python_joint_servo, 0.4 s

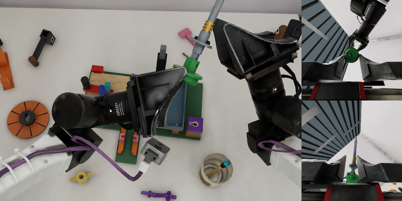R joints 21 75 47 76 -12 85, 309 -118 480, 54 42 73, 73 19 -65, 37. L joints -44 85 54 61 42 100, 253 -52 422, 1 -93 38, 52 -32 -79, 52. Camera -12 22 863, 44 -4 -90, -1 -100 4
right.servo_j([0.366, 1.303, 0.827, 1.323, -0.212, 1.477])
right.gripper.move(0.037)
left.servo_j([-0.761, 1.484, 0.951, 1.062, 0.737, 1.754])
left.gripper.move(0.052)

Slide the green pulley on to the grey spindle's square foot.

right.servo_j([0.363, 1.304, 0.822, 1.319, -0.196, 1.476])
right.gripper.move(0.039)
left.servo_j([-0.762, 1.483, 0.951, 1.056, 0.728, 1.750])
left.gripper.move(0.010)
